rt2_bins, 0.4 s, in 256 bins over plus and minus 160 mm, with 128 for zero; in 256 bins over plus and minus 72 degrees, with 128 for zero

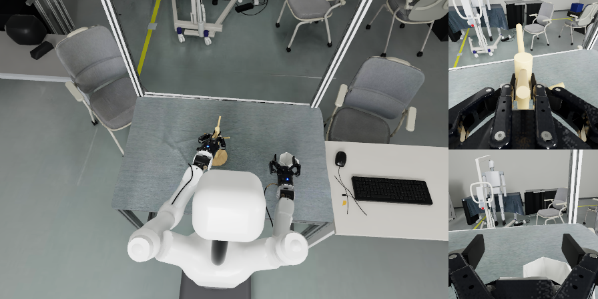R 498 -317 170, 100 -5 1, -5 -100 -7, 89. L 560 21 254, 91 -27 -31, -29 -96 -1, 22. Camera -153 -2 1362, 49 -1 -87, 2 -100 3

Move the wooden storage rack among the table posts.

0 128 128 128 128 128 128 0 138 75 118 128 128 128 255
